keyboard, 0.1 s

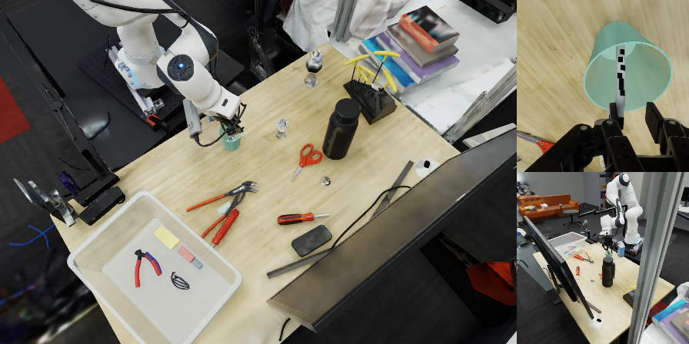R -70 931 651, 34 93 15, -24 -8 97, 33. Camera 1029, 0 89 46, 100 0 0

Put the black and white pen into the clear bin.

> x33
